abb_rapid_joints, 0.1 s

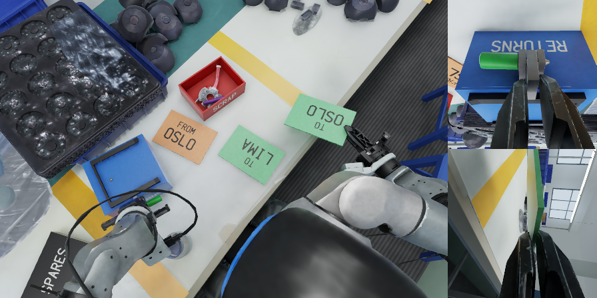R joints 74 -23 -18 -4 -51 -25 -49, 8 -350 86, 90 -38 -20, 19 -7 98, 3. L joints -96 60 -89 -20 39 -34 -54, 283 56 98, 40 -18 -90, 42 91 0, 8. Camera 102 10 690, 18 -25 -95, -82 -57 0
T_ROB_R: MoveAbsJ [73.9,-23.5,-18.0,-3.7,-50.9,-25.0,-49.3], vmax, fine, tool0;
T_ROB_R: g_MoveTo 2.7;
T_ROB_L: MoveAbsJ [-96.0,60.5,-88.5,-20.4,39.0,-34.1,-53.8], vmax, fine, tool0;
T_ROB_L: g_MoveTo 7.9;

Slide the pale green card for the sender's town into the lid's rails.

T_ROB_R: MoveAbsJ [74.4,-23.3,-18.4,-5.1,-50.2,-24.8,-48.7], vmax, fine, tool0;
T_ROB_R: g_MoveTo 0.0;
T_ROB_L: g_MoveTo 0.0;
